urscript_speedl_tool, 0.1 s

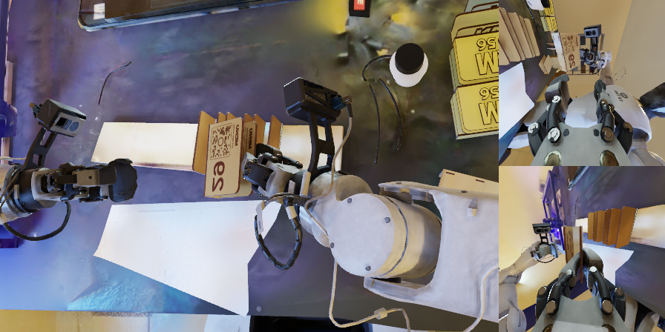R -177 657 99, -72 54 43, 57 82 -7, 3. L -345 620 78, 99 0 10, 0 -100 -1, 44. Camera 859, -26 96 13, 97 26 0

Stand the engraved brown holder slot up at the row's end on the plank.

speedl(in_tool([0.059, 0.138, -0.014, -1.17, 0.11, -0.41]), a=5) # right
rq_move(255) # right
speedl(in_tool([0.014, 0.004, -0.062, 0.00, 0.00, 0.00]), a=5) # left
rq_move(159) # left
